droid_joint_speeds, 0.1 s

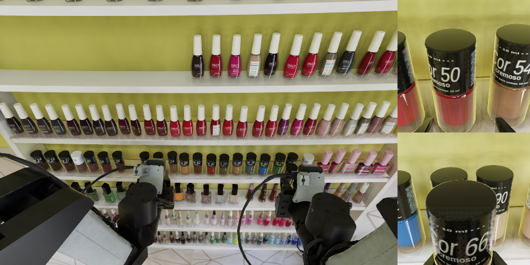R joints 5 107 23 73 5 1, 421 -226 42, 99 0 -17, 0 -100 0, 27. L joints -26 116 37 68 -25 -4, 447 110 28, 98 -1 -19, -2 -100 -2, 34. Camera 50 -14 505, 77 3 -63, 3 -100 -1

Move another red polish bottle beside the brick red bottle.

[0.00, 0.00, 0.00, 0.00, 0.00, 0.00, 0.82, -0.61, 0.19, 0.34, -0.22, -0.60, -0.16, 0.67]
